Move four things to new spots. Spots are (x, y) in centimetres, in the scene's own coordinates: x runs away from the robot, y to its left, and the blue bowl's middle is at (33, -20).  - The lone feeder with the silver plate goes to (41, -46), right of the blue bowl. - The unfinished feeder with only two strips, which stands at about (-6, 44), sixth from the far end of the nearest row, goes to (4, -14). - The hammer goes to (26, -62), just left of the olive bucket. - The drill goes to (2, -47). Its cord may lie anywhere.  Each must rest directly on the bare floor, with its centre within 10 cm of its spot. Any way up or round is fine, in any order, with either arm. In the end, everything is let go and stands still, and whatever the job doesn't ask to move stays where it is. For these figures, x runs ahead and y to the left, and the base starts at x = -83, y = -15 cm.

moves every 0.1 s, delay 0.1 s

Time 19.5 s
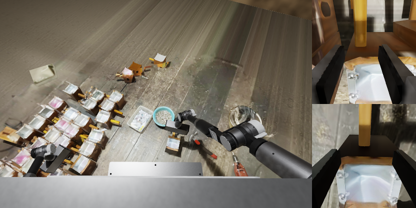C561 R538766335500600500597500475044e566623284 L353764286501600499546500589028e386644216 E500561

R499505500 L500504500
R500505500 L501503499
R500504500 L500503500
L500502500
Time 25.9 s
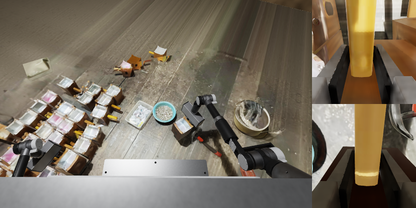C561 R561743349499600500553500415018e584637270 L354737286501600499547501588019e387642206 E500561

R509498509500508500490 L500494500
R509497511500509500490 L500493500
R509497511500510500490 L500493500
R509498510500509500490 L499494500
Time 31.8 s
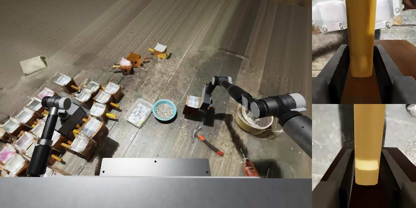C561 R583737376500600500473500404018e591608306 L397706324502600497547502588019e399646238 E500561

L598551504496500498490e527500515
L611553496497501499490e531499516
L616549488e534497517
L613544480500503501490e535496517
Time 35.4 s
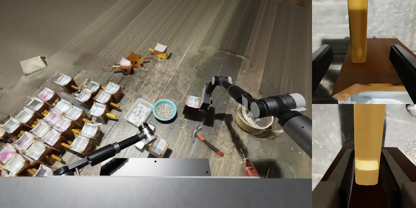C561 R583737376500600500473500404018e591608306 L487742312501600499549501587048e421642257 E500561

L499496501
hold
hold
hold
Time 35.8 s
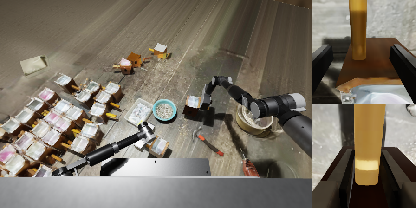C561 R583737376500600500473500404018e591608306 L487741312501600499550501587048e419642258 E500561

L485499512500500501500e494500506
L448491545499500502500e476497521
L410477580e458491538
L393459598e448484546
L403450591502499499500e453481543
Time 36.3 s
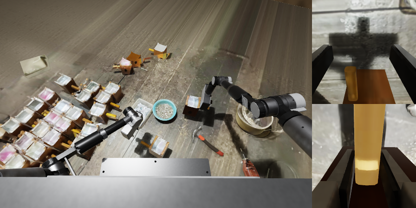C561 R583737376500600500473500404018e591608306 L456732338500600496551503586048e407640267 E500561

L435460563503499499500e468485529
L473483527e487493512
L495498505
hold
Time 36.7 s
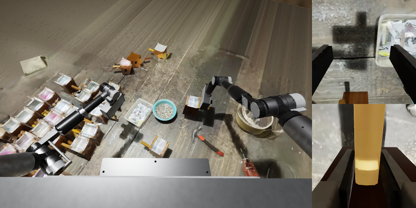C561 R583737376500600500473500404018e591608306 L439722355501600499550500587048e397636277 E500561

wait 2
R503504504500504500490
R506507508500508500490
R507508511500509500490
R506506509500507500490e504519500
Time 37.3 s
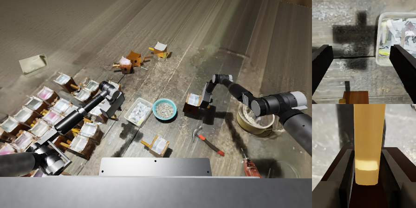C561 R585733379500600500465500406018e591606307 L440717354501600499550500586048e397635277 E500561

R505507508500507500490e504520500 L500498501
R507510508500508500490 L499495500
R507511509500508500490 L500495500
R505508508500506500490 L500494500
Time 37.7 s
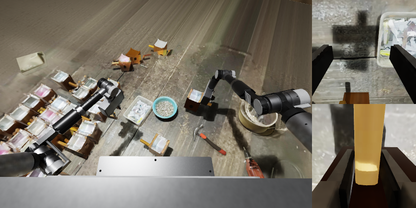C561 R587729382500600500454500411018e593604308 L440711354501600499550501586048e396635277 E500561

R505509507500507500490 L500493500
R506510507500508500490 L499492499
R506511508500508500490 L499493500
R505510507500507500490e502518501 L500493500
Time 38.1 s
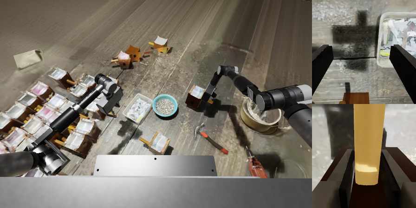C561 R589724385500600500445500417018e594602310 L440703354501600499550501586048e395634278 E500561

R504509505500505500490e502518499 L500493500
R505509504500503499490 L499493499
R504509504500503499490 L499492499
R503508504500503500490 L500493499
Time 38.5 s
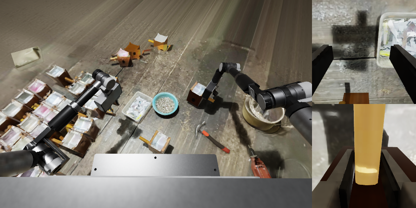C561 R590721387501600500439500420018e594601311 L440697354501600499550500586048e395633279 E500561

R503507503500503500490 L500494500
R503507503 L500494500
R502506503500502500490e500511500 L500494499
R502506503 L500496500e500505502
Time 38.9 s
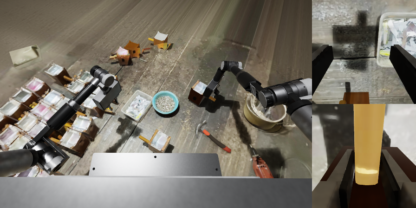C561 R592720388500600500436500423018e595599312 L440692354501600499550500586048e395633279 E500561

R502504501 L500496499
R501503501 L500496500
R499504501 L500498500
R500505500e498507497 L500497500
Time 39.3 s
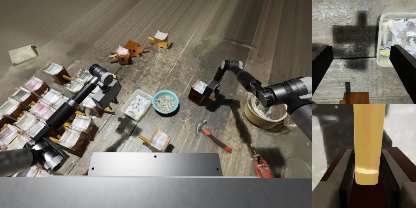C561 R592720388500600500436500423018e594600312 L440690354501600499550500586048e395633280 E500561

R501505500e499511498 L500498500
R502506500
R500505500
R500504500
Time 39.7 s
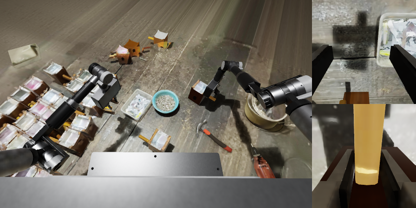C561 R592720388501600500436501423018e594600312 L440689354501600499550501586048e395633280 E500561

R500504501
R500504500
R500505500
R500505500
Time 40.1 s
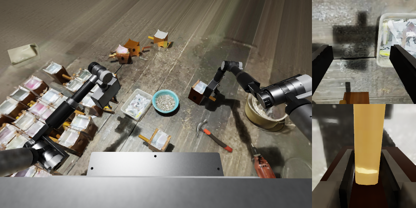C561 R592720388501600500436501423018e594600312 L440687354500600499550501586048e395632280 E500561

R500504501e499508498
R500502500500501500536
R501501500500500500536
R500501500500500500520
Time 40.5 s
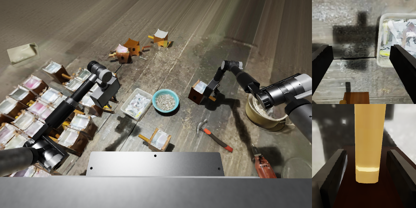C561 R592720388500600501436501424043e594601312 L440686354501600499550501586048e395633281 E500561

hold
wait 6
R501501499500499500500e502502499
R502502498500495501500e507507497
R504502497500490502500e514513493
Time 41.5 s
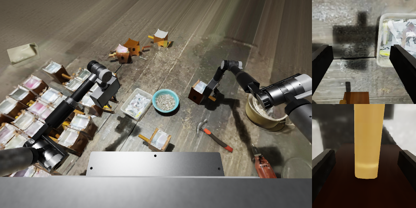C561 R591720389500600501438500421053e596603310 L440686354501600499550501586048e395632281 E500561

R510505493499486502500e520518488
R514504491500483503500e525522485
R526503488501479500500e533527478
R526501484501479502500e535527474
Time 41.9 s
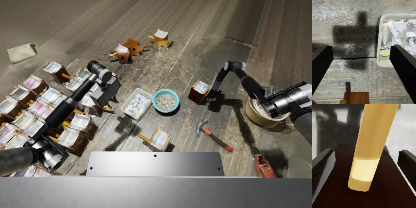C561 R597720385496600500461499408053e605611304 L440686354501600499550501586048e395632281 E500561

R529498480501477501500e536526472
R533495479501477500500e536524470
R536493476501478498500e535521469
R534491476501480497500e534518468
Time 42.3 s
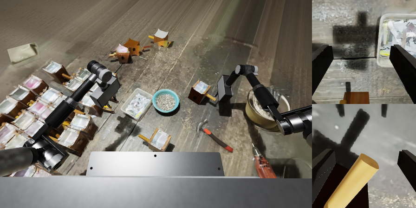C561 R609718377495600500495500400053e619620292 L440686354501600499550501586048e395632281 E500561

R532491476501481497500e530515470
R528491479501484497500e525512474
R522493483501489498500e519508479
R514495490500493498500e511505487
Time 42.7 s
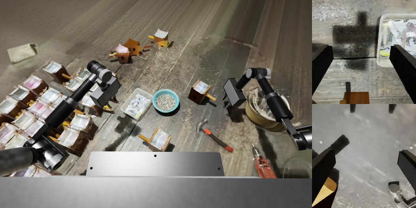C561 R618714369498600500517501401053e629625283 L440686354501600499550501586048e395632281 E500561

R507498496e504502495
R503500499
R502501500
R502500500
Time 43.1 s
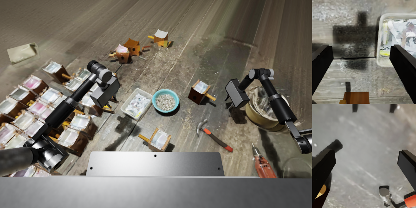C561 R621713367500600500521500402053e631625281 L440686354501600499550501586048e395632281 E500561

R502500500
R503500500
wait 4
R499501499e500502498
R498502498500497500500e500503497
R495504496500492500500e499504495
R492505493500488500500e498506493
R491506490500486500500e498507491
R488507488500483500500e497508490
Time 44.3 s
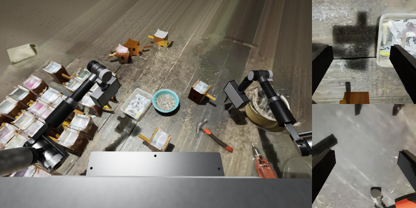C561 R619715365500600500537500407053e630627278 L440686354501600499550501586048e395632281 E500561

R486507486499480500500e495509489
R485508485499477500500e494510488
R484508484500475500500e495510486
R483508482500474500500e495511485
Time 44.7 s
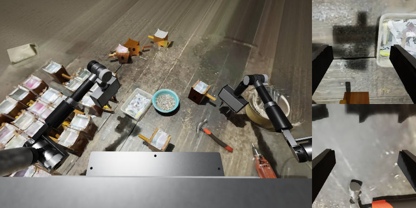C561 R613717359500600500566500425053e628631273 L440686354501600499550501586048e395632281 E500561

R482509480499473500500e493511484
R481508479499472501500e493511484
R481507479499471501500e493511482
R482507479500470500500e493511482
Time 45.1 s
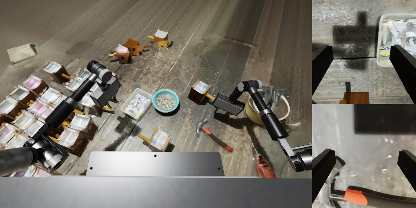C561 R606720351500600499592499460053e626635266 L440686354501600499550501586048e395632281 E500561

R482506478500471500500e493511481
R483506477499471501500e493510480
R483505479500471501500e493509481
R484504479500473500500e494509480
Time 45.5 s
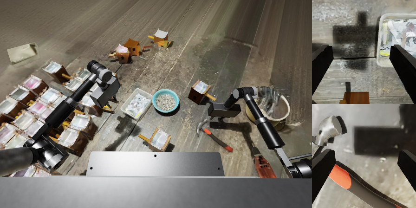C561 R599722343500600499600500504053e623639258 L440686354501600499550501586048e395632281 E500561

R485503479500474500500e494508481
R486502481500475501500e494507482
R488502481500477501500e494507483
R489502483500479500500e494506484
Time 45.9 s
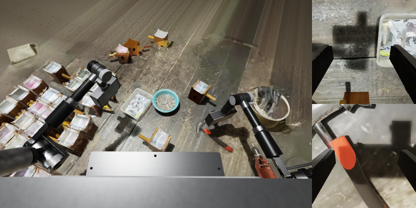C561 R593722335500600499591500541053e620642251 L440686354501600499550501586048e395632281 E500561

R490501484500481500500e495505486
R491500487500483501500e496504487
R493501489500486501500e497504489
R494501491500489500500e497503491
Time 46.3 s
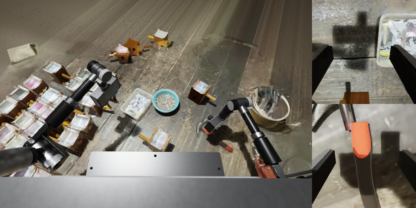C561 R589722330500600499577501564053e619643246 L440686354501600499550501586048e395632281 E500561

R496500493500492500500e498502493
R498500496500496500500e499502496
Re500501498
hold
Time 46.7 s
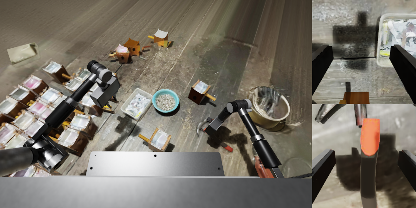C561 R588722328500600499572500569053e618644244 L440686354501600499550501586048e395632281 E500561

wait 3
R503505501500501500500
R507509501500503500500
R505512500
R502514500
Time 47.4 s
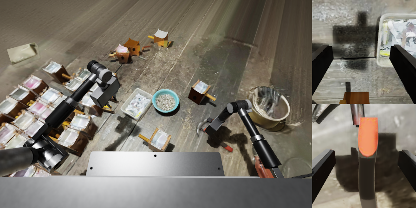C561 R589724328500600500574500568053e618644244 L440686354501600499550501586048e395632281 E500561

R501515500
R500515499
R500515499
R500515500
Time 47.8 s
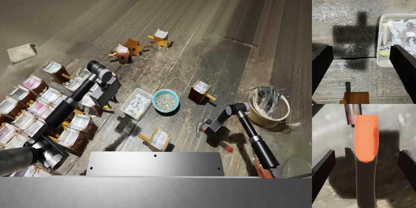C561 R590731328500600499574500567053e617644244 L440686354501600499550501586048e395632281 E500561

R500513500
R499512499
R500513499
R500508500
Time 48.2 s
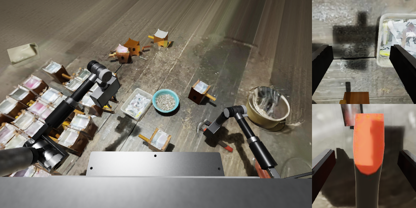C561 R590737328500600499574501567053e616644244 L440686354501600499550501586048e395632281 E500561

R500504500
R500504500
R500503500500500500460
R500501500500500500460
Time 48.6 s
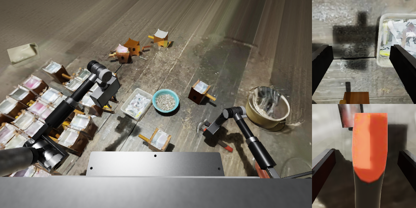C561 R590738328500600499574501567041e616644244 L440686354501600499550501586048e395632281 E500561

R500500500500500500471
R500501500500500500475
R500501500500500500475
R500501500500500500475
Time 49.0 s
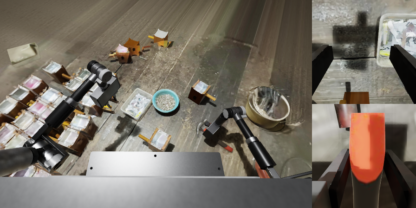C561 R590738328500600499574500567026e616644244 L440686354501600499550501586048e395632281 E500561

R500494500
R500488500
R500487500
R500487501
R500487501
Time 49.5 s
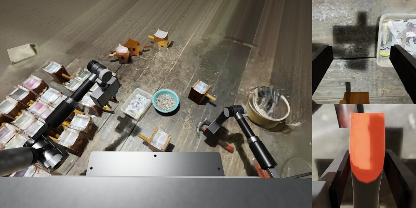C561 R589733328500600499574501567026e616644244 L440686354501600499550501586048e395632281 E500561

R500486501
R501486501
R501491500
R500497500
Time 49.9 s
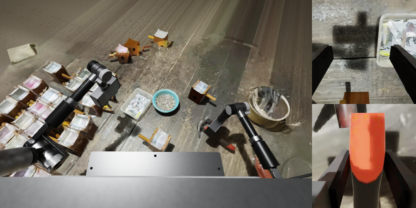C561 R589728328500600499574500567026e617644244 L440686354501600499550501586048e395632281 E500561

hold
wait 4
R504492514501501499490e496500509
R513469546501504498490e486495534
R517441576502508499490e475488561
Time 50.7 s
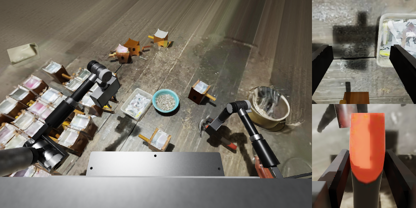C561 R593722335502600498576499565026e614642251 L440686354501600499550501586048e395632281 E500561

R513424584502509501490e470479573
R506427569500507502490e472475567
R500450544500504503490e481480545
R497478518e492491518
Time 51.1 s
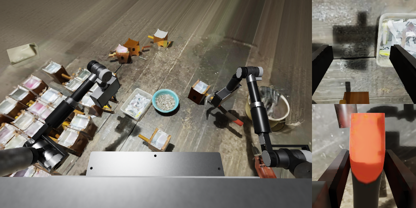C561 R597694363500600500582500557026e606636272 L440686354501600499550501586048e395632281 E500561

R498496503
hold
hold
hold
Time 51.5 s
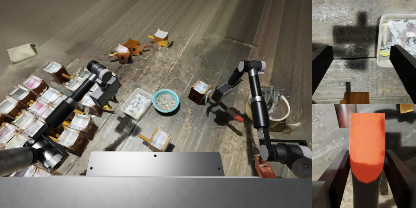C561 R597694363500600499582500557026e605634276 L440686354501600499550501586048e395632281 E500561

hold
R506505504500501500490e500499503
R523515513500503499490e503495508
R541527520500505499490e506491514
R550535520500506500490e508489516
R547537515500505501490e509488516
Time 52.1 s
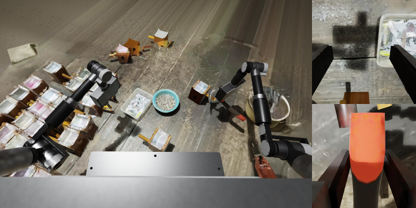C561 R611705370501600500585499552026e606631280 L440686354501600499550501586048e395632281 E500561

R536532509499503501490e508489514
R521520504e505493510
R508507502e502498504
hold
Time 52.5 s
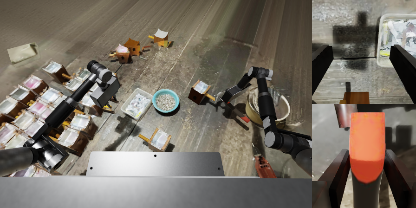C561 R621714372500600499586500550026e608628284 L440686354501600499550501586048e395632281 E500561

hold
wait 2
R500507500
R500513500
R500514499
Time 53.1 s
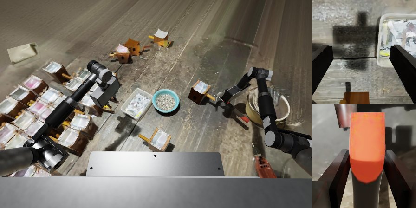C561 R621716372500600499586501550026e609627285 L440686354501600499550501586048e395632281 E500561

R500514500
R499515500
R499515500
R500514500
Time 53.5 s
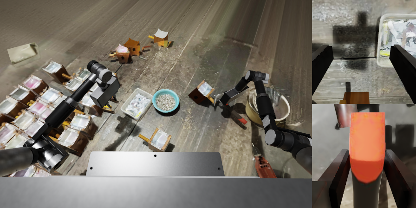C561 R621722372500600499586501550026e609626286 L440686354501600499550501586048e395632281 E500561

R500512499
R500512500
R500514500
R500514500
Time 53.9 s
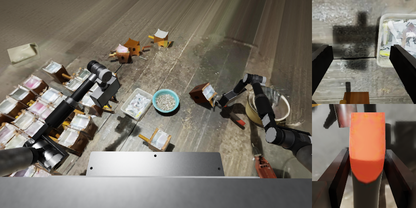C561 R621728372500600499586501550026e609625288 L440686354501600499550501586048e395632281 E500561

R500514500
R500514500
R499514499
R499514500
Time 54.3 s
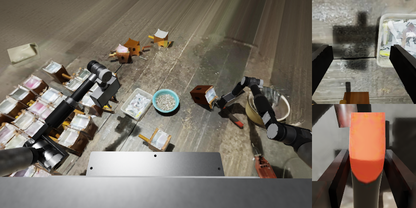C561 R621733372500600499586500550027e610622291 L440686354501600499550501586048e395632281 E500561

R500512500
R500508500
R500507500
R500505500
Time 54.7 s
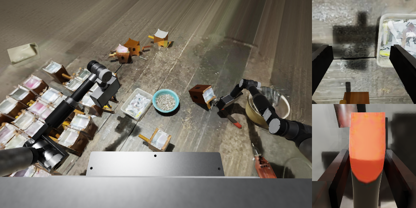C561 R621737372500600499587501550026e611620294 L440686354501600499550501586048e395632281 E500561

R500503500
R500501500500500500520
R500501500500501500520
R500501500500501500511
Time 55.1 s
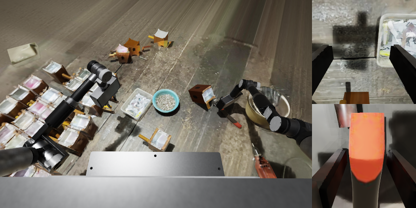C561 R621738372500600499587500550046e611619295 L440686354501600499550501586048e395632281 E500561

hold
hold
hold
R500495500500500500536
R500489500500500500536
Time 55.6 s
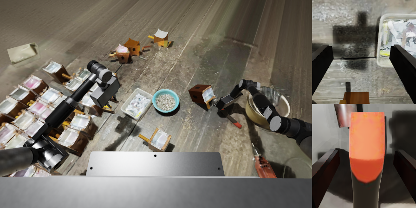C561 R622737373500600499587500550058e611619294 L440686354501600499550501586048e395632281 E500561

R500487500501500500513
R499488499
R499488499
R500487500
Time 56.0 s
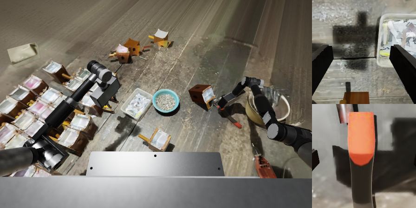C561 R622731373501600500587500550082e610624290 L440686354501600499550501586048e395632281 E500561

R500487500
R500491500
R500497500
hold
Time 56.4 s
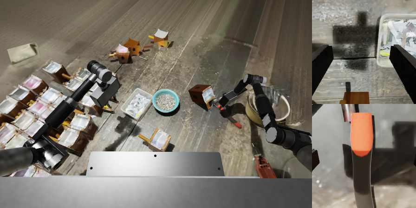C561 R622727373501600500587499550082e609626287 L440686354501600499550501586048e395632281 E500561

hold
hold
R499501499e499501499
R498500494e498506493
R496499486500501500500e495514483
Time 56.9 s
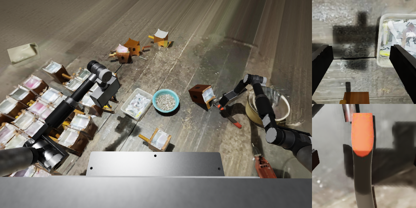C561 R622726372500600500587500550082e609627286 L440686354501600499550501586048e395632281 E500561

R495498478500502501500e492520473
R494496471500503501500e491523466
R495494465500504500500e490524460
R496492459500504500500e489524456
